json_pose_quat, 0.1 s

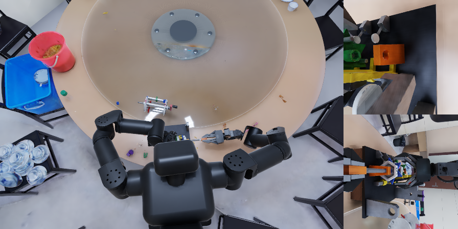R 219 -210 113, -1 96 -26, 100 1 0, 14. L 218 -27 102, 4 -38 -92, 100 1 4, 83. Camera 10 4 1258, 33 -1 -94, -9 -100 -2
{"right": {"position": [0.219, -0.210, 0.113], "rotation": [0.429, -0.560, -0.565, -0.428], "gripper": 0.014}, "left": {"position": [0.218, -0.027, 0.102], "rotation": [0.149, 0.694, 0.693, -0.124], "gripper": 0.083}}

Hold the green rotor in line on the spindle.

{"right": {"rotation": [0.430, -0.559, -0.565, -0.429], "gripper": 0.000}, "left": {"position": [0.218, -0.029, 0.103], "rotation": [0.151, 0.694, 0.692, -0.125], "gripper": 0.042}}
